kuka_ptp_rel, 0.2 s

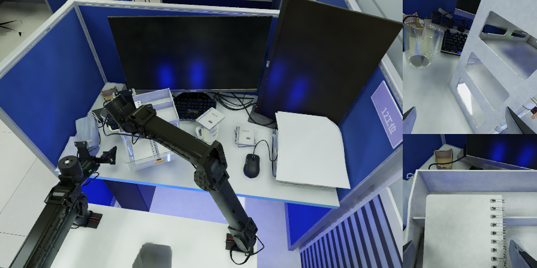R joints 65 120 124 -44 31 23, 323 163 261, 72 36 -59, 45 -89 1, 88. L joints 1 2 3 -10 10 -18, 240 274 128, 96 -17 -22, -9 -93 36, 89. Camera -257 -193 929, 62 10 -78, 15 -99 0

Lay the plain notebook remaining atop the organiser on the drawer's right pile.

R: PTP_REL {A1 -0.14, A2 0.01, A3 -1.27, A4 1.36, A5 -0.09, A6 -0.18}
R: GRIP(88.6)
